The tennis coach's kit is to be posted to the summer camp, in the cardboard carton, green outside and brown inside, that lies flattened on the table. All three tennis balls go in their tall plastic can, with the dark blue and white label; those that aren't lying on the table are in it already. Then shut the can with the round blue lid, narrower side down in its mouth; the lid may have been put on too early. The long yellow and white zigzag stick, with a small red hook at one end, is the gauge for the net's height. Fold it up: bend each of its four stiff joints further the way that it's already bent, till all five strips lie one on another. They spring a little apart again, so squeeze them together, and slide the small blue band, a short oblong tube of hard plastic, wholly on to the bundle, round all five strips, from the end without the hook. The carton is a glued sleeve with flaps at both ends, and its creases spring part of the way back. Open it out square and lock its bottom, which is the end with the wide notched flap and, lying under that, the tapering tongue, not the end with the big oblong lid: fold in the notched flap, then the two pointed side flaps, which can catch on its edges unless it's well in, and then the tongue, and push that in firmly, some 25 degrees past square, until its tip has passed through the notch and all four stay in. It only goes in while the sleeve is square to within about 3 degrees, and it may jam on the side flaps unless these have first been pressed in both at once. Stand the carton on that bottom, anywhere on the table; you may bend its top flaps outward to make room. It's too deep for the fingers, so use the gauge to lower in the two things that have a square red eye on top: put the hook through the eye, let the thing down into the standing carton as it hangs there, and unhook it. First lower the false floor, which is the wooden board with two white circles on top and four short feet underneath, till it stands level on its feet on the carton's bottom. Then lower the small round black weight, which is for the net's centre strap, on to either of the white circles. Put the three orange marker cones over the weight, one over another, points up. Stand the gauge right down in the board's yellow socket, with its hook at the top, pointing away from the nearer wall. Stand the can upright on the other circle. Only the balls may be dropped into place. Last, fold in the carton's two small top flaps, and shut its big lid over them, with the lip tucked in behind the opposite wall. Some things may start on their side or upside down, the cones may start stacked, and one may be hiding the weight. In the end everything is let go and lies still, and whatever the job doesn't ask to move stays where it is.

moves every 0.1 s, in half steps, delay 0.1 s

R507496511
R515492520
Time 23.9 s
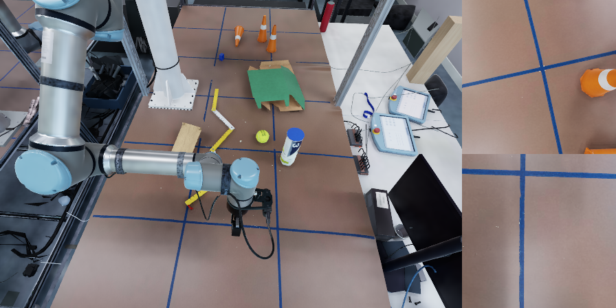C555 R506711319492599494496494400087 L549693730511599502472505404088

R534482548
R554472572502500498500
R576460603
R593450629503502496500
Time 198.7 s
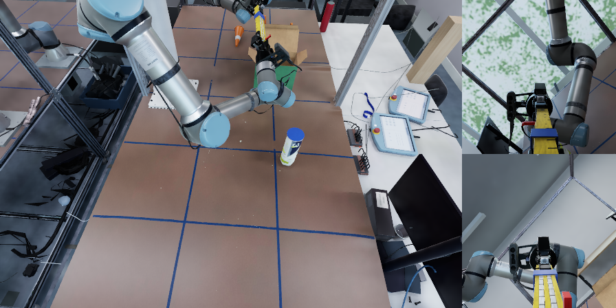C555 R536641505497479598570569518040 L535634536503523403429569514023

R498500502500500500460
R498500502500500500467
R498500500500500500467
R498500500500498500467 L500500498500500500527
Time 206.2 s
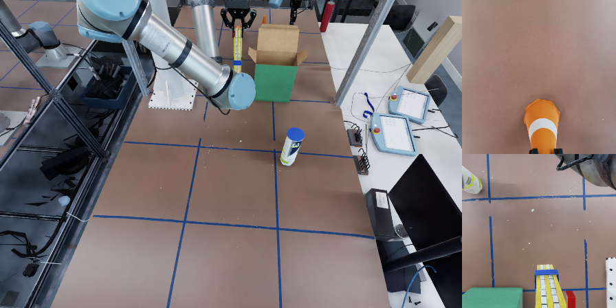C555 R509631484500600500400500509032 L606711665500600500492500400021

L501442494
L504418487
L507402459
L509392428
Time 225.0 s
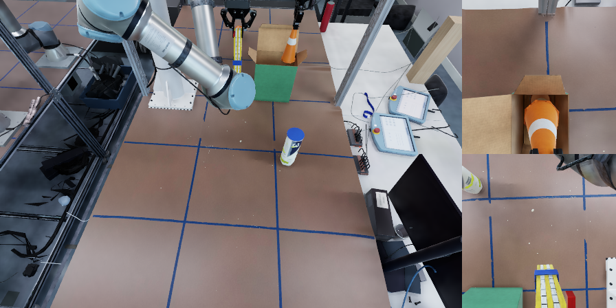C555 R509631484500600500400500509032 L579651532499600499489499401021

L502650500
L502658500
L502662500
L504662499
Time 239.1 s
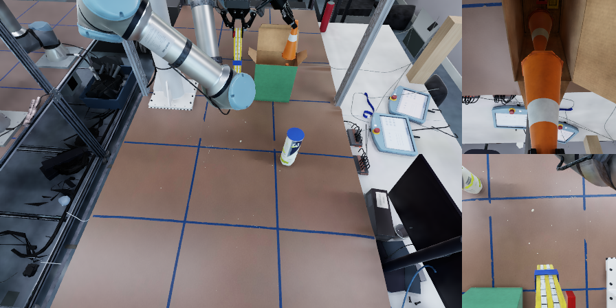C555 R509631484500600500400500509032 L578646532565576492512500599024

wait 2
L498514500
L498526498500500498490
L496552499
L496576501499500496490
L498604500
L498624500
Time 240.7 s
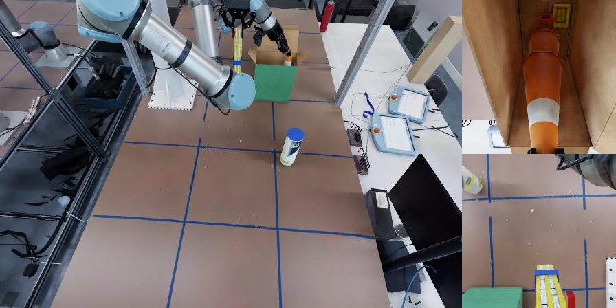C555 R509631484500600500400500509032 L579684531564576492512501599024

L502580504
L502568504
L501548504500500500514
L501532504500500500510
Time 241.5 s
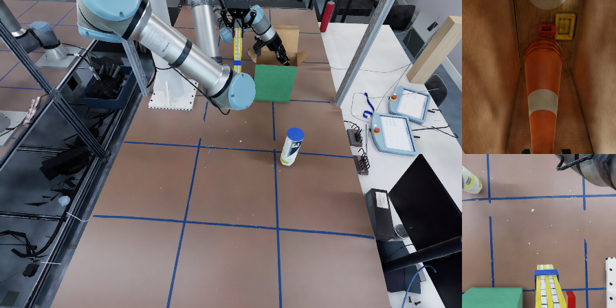C555 R509631484500600500400500509032 L579695531563577492512500599034

L501504504
hold
hold
hold
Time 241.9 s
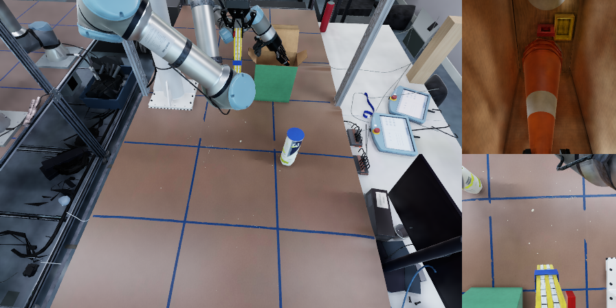C555 R509631484500600500400500509032 L579695531563577492512500599034

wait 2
L496484501
L492470501
L482434502
L474404505
L481384511508510501500
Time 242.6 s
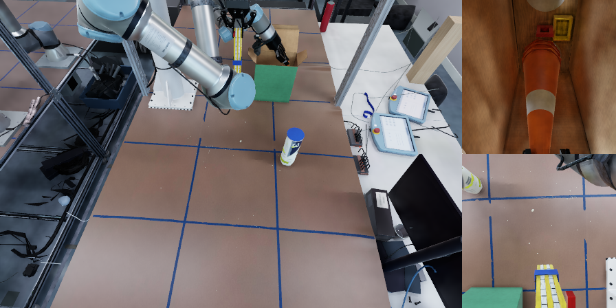C555 R509631484500600500400500509032 L578691532563577492512500599034

L490374513516522500500
L509380521531542502495
L526388527543558503495
R511502509 L538394531553572503492
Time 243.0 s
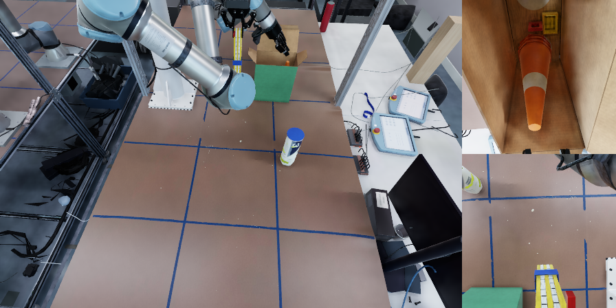C555 R509631484500600500400500509032 L577677534562578492523492597034

R522502517 L547400534559580504490
R551506538 L551404536563584504492
R578506556 L555406539563586506494
R611510580500502500490 L558412543565586506492
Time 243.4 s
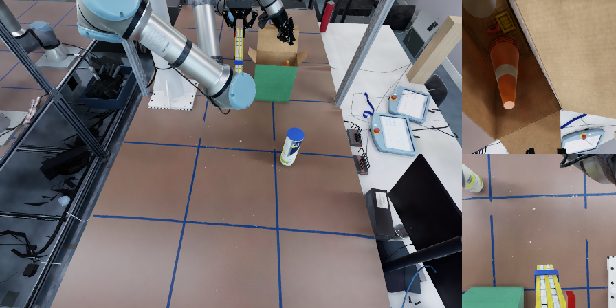C555 R513632486500600500400500509032 L583666538558581492553470579025

R638512599 L559420547565586506495
R660512612502504500490 L559430551557590505493
R671514621502506500490 L559438553551592503493
R673512633 L558448555539598505493
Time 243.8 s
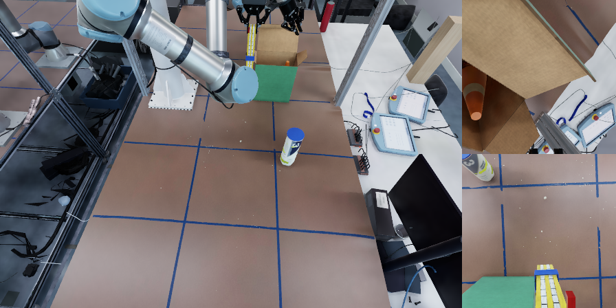C555 R529633499500600500401500510032 L590657543553585494577455545020

R670512641 L558456555529602504495
R655510653 L556466559523604507493
R640510663 L557474565519606508495
R618510662 L557480567517608508494
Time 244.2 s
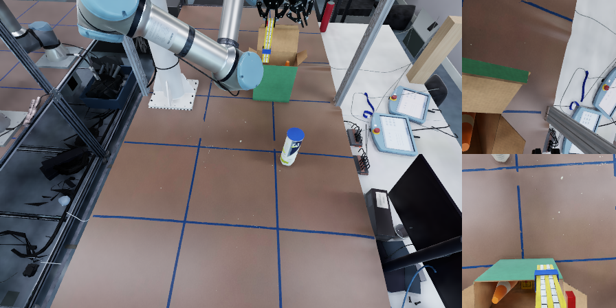C555 R550635516500600500401500512032 L597652550545588483589455503015

R599510659 L558486571515608510495
R580518635 L558488573515608510493
R563528615 L556490575513608510495
R545558583 L556490575513608510493
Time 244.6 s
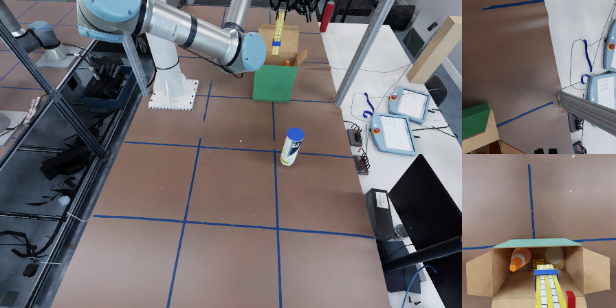C555 R561636534500600500401500512032 L603652558531591472583460461010

R530584559 L556488573513608508494
R517618536 L555486569513604508494
R509646521 L553486570513600508495
R505662509 L548486562511590509495
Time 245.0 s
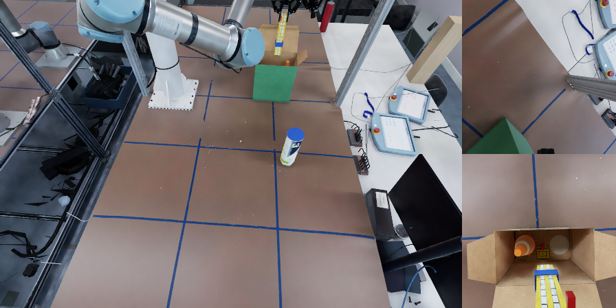C555 R565647541500600501401500512032 L610651567513594469559467426004

R503668506 L543486555509580507500
R501668504 L534488542507562505500
R501666504 L526490531505548505500
R499652504 L517492520502530504500
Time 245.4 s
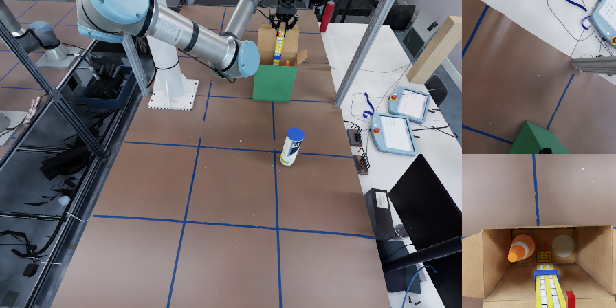C555 R565666541500600501401500512032 L614651573500596470534472410001

R499640504 L512492513502518502500
R498612502 L507492505500510500499
R498590502 L504492503
R500560500 L502494500
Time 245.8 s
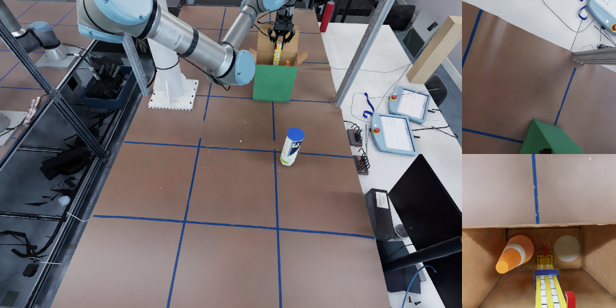C555 R565682542500600501401500512032 L616650575497596471527473408001

R500538500 L502494500
R500522498 L502494500
R500512498 L500496500
R500508498
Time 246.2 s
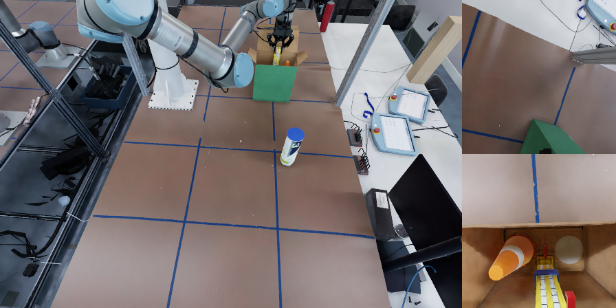C555 R565686542500600501401500512032 L616650575497596471526473407001

R500506498
hold
hold
hold
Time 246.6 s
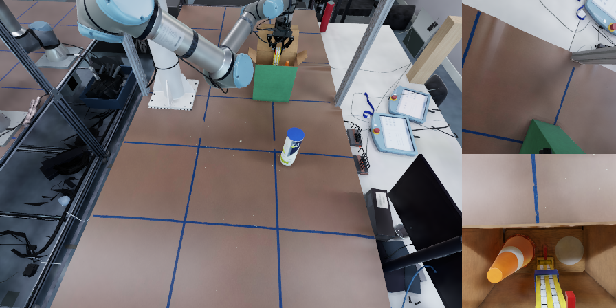C555 R565687542500600500401500512032 L616649575497596471526473407001

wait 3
R498510502
R498520502
R498536502500502500490
R498550502
R498552502
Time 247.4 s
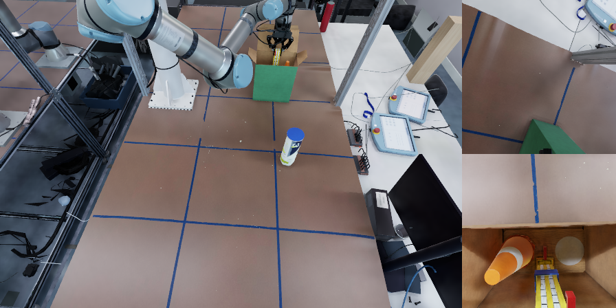C555 R565689542500600500401500512032 L616650575497596471527473408001

R498550502
R498542502
R498534502
R498530500
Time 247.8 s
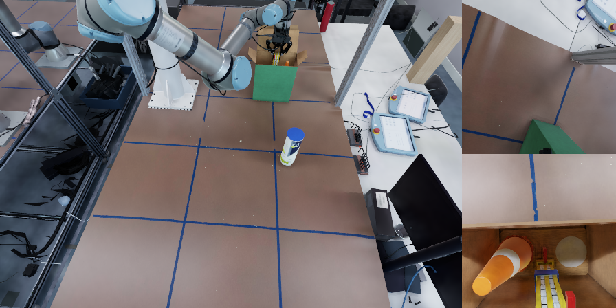C555 R565695542500600500401500513032 L616650575497596471527473408001

R500526500
R500526500
R500526500
R500524500
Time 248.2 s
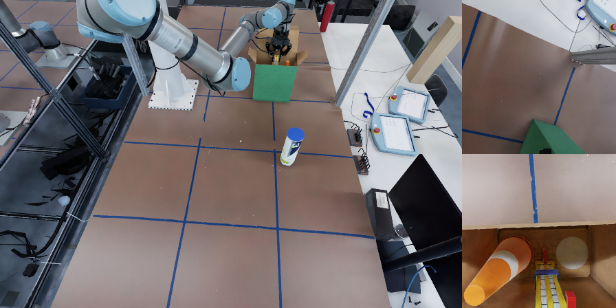C555 R565698542500600500401500513032 L616650575497596471527473408001

R500524500
R500518500500502500514
R500512500500502500513
R500508500500502500514
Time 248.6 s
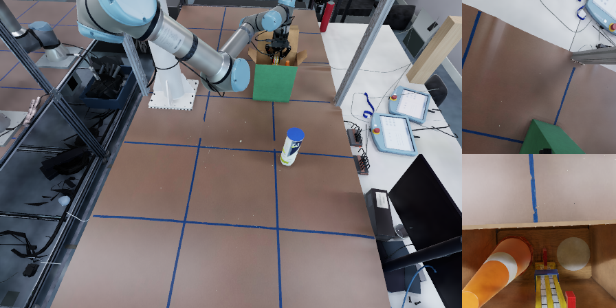C555 R565701542500600500401500513032 L616650575497596471526473408001

R500504500500500500513
R500502500500500500513
hold
hold
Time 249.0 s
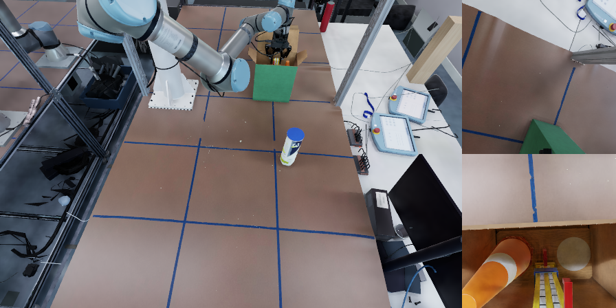C555 R565701542500600500401500514046 L616650575497596471526473408001

hold
hold
hold
hold
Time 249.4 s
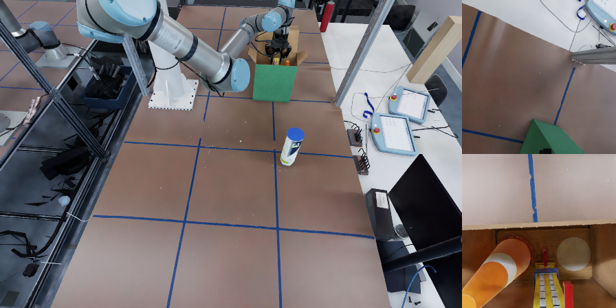C555 R565701542500600500401500514046 L616650575497596471526473408001

hold
hold
hold
hold
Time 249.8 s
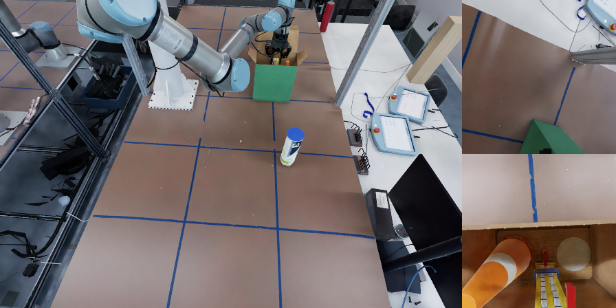C555 R565701542500600500401500514046 L616650575497596471526473408001

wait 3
R500486500
R500472500
R500436500
R502402502
R504368501
R504348499
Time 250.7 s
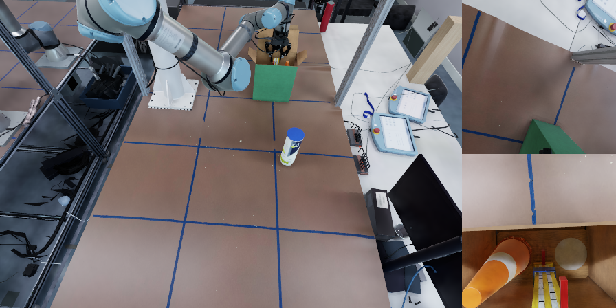C555 R564694542499600500401499514046 L616650575497596471526473408001

R504354487502498500500
R505364473502494500500
R507396443502478500500
R507422416502464500500
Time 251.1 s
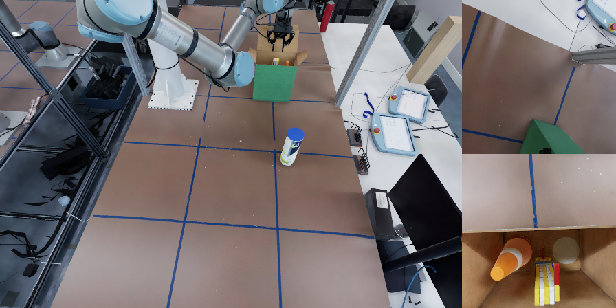C555 R564678540499600500401499512046 L616650575497596471526473408001

R510452376502446500508
R511476339500434500508
R514490313500424498512
R514498295500416498512
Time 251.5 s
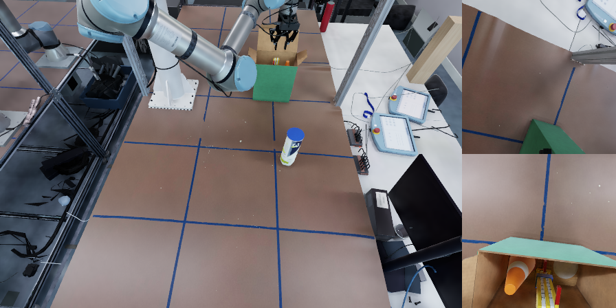C555 R565673525499600500401499489049 L616650575497596471526473408001

R514502284500414498513
R514504278502412498508
R513504276502410498511
R513504276502410500508
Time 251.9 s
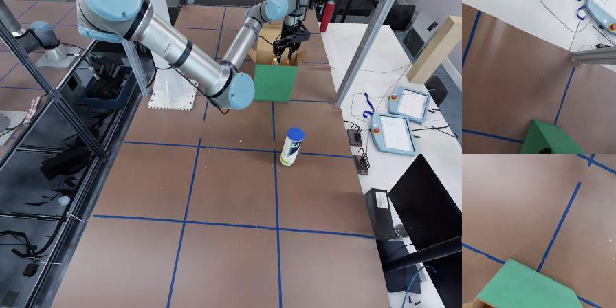C555 R567673499499600500411500454059 L616650575497596471526473408001

R513504276500410500511
R513502276500410500508
R513502276500410498511
R513502276500410498508
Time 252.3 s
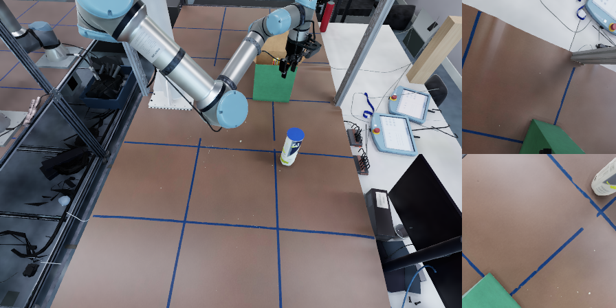C555 R569674473499600500435499424067 L616650575497596471526473408001

R513504276502410498511
R513504276502410498509
R512504279502410498511
R512504281500412498509
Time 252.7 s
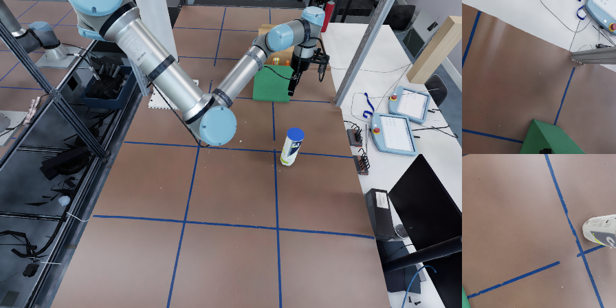C555 R570676446499600500467500405075 L616650575497596471526473408001

R512512297500414498511
R510520313500418498508
R508542346500422500507
R508564374500424500505
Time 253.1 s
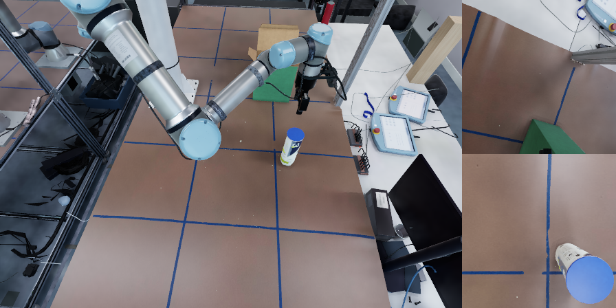C555 R571678422500600500503500400084 L616650575497596471526473408001

R507582410500432500500
R504594441500438500500
R503584463500452500500
R502574482500464500500
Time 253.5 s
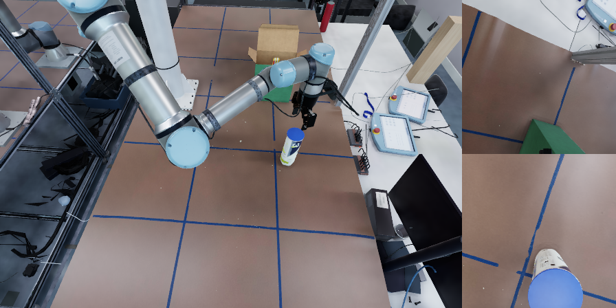C555 R572687412500600500530500405087 L616650575497596471526473408001

R501552492500476500500
R499532496500486500500
R500518498500492500500
R500510498
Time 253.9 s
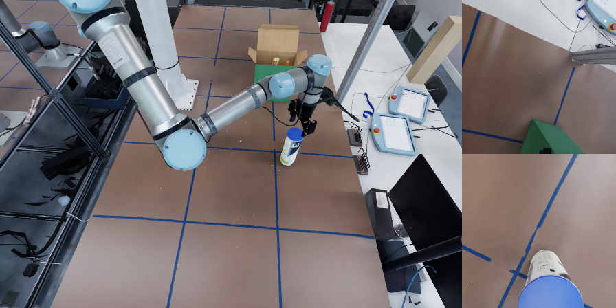C555 R572693411500600500539500408087 L616650575497596471526473408001

R500506500
hold
hold
hold
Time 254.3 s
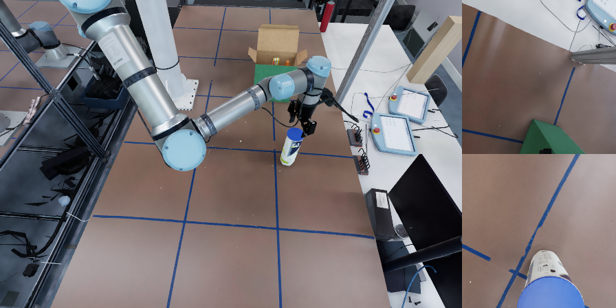C555 R572694411500600500540500408087 L616650575497596471526473408001

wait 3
R500512500
R500526500
R500546500
R500560500
R500562500
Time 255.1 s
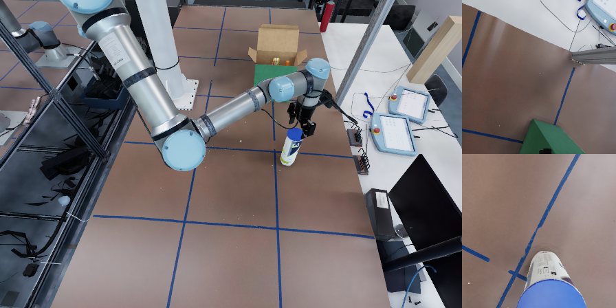C555 R572697411500600500540500408087 L616650575497596471526473408001

R500560500
R500544500
R500528500
R500516500500500500460
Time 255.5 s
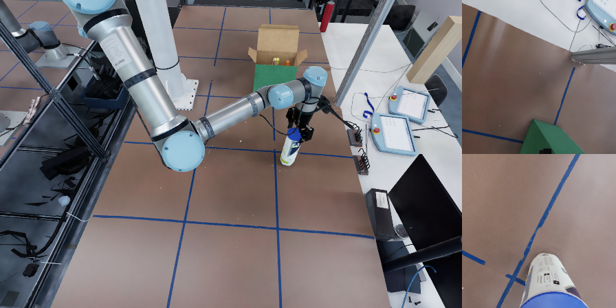C555 R572704411500600500540500408087 L616650575497596471526473408001

R500506500500500500460
R500502500500500500460
R500502500
R500500500500500500460
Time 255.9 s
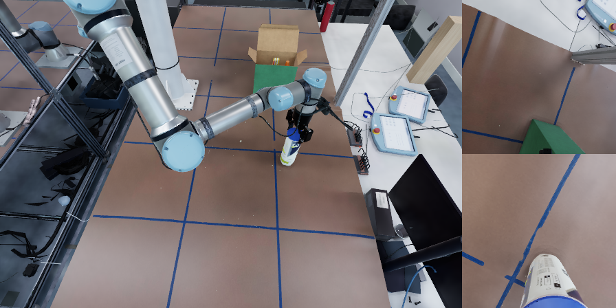C555 R572705411500600500540500408075 L616650575497596471526473408001

R500500500500500500460
R500500498500500500460
R498486498500500500460
R498470500
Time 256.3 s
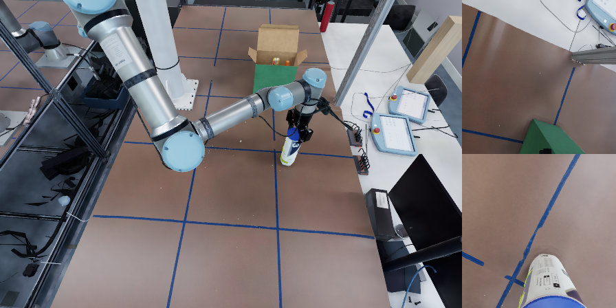C555 R572705411500600500540500408075 L616650575497596471526473408001

R495436509
R494404519
R489380552
R478370581
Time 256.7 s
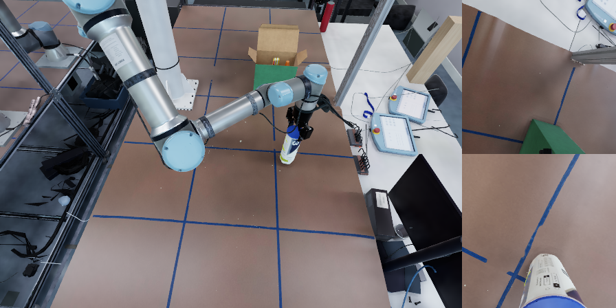C555 R571698412499600500540500408075 L616650575497596471526473408001

R467366617
R458364645
R451364664
R446366676
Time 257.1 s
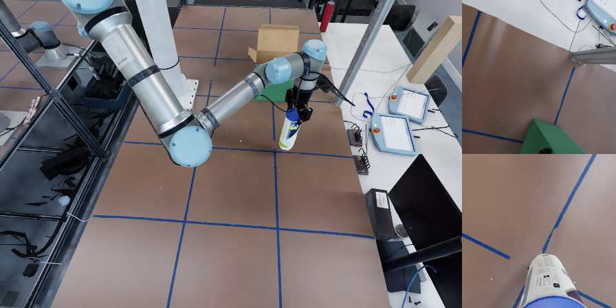C555 R567682426499600500540500408075 L616650575497596471526473408001

R443366681
R441366683
R441366685
R439366685
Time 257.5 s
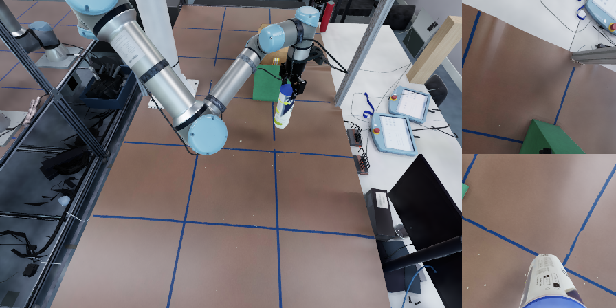C555 R561667448499600500540500408075 L616650575497596471526473408001

R439366685
R439366685
R442370687
R444374691
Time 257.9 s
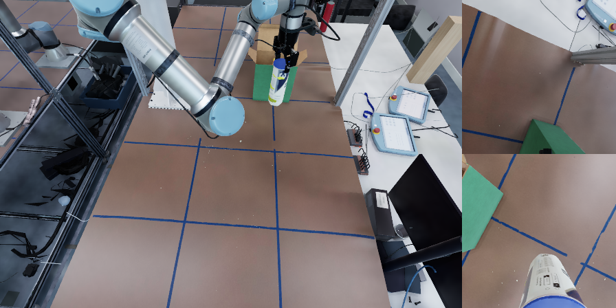C555 R554651470499600500540500408075 L616650575497596471526473408001

R451388700
R460404707
R471428715
R482448722
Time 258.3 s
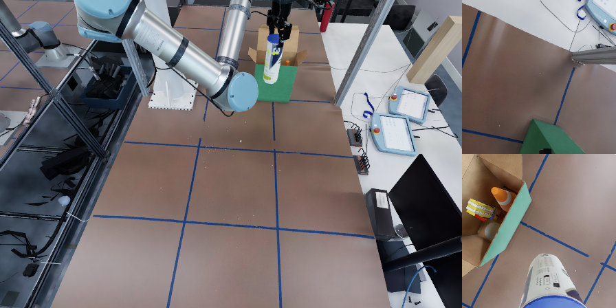C555 R549639494499600500540500408075 L616650575497596471526473408001

R492466715
R498480706
R501488681
R502492659
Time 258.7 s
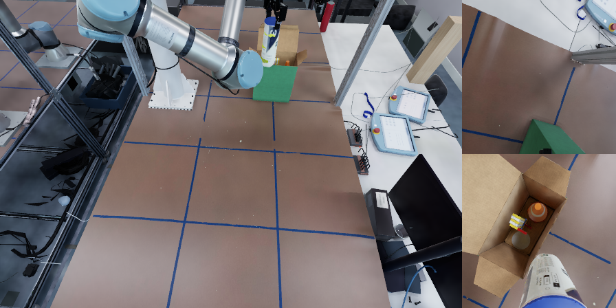C555 R548636519499600500540500408075 L616650575497596471526473408001

R502494625
R502496596
R500496564
R501496540
